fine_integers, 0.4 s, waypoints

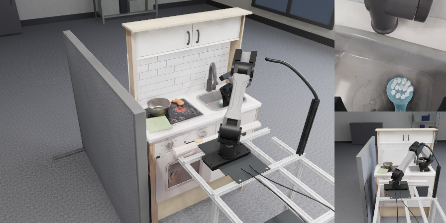R 390 -328 -49, 60 20 -77, 28 -96 -3, 45. Camera -691 665 801, 74 -42 -53, -49 -87 1
38985,-32750,-4861,-28166,-3899,-10009,4504

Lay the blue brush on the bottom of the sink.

39123,-33054,-4593,-28313,-3869,-10143,4444
